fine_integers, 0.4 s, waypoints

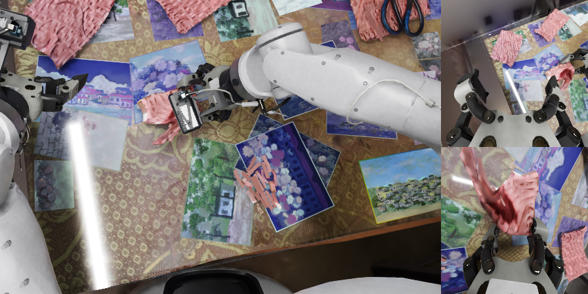R 453 109 23, 1 52 -85, 90 37 24, 61. L 450 351 188, 76 -20 -61, -25 -97 1, 121. Camera 160 210 864, 23 -17 -96, -5 -98 17
45266,10937,2338,-14755,-23639,-6759,6104,45005,35128,18765,27044,-3327,13202,12060

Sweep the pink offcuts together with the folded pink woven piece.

41110,6727,2228,-11701,-24924,-6029,5454,45005,35128,18765,27044,-3326,13202,12060
